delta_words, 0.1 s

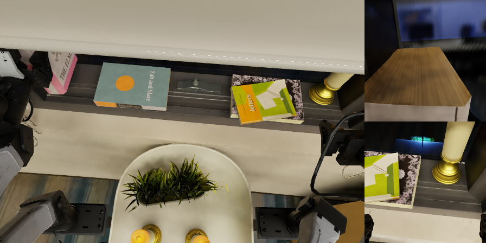R 353 469 205, 1 52 85, 100 -1 -1, 94. L -346 418 385, 9 -12 99, 99 7 -8, 56. Camera 708, 0 91 42, 100 0 0

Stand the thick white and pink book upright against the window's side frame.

R right 0 L left 5 down 25 away 2 tipnear 1 ccw 1 close 20
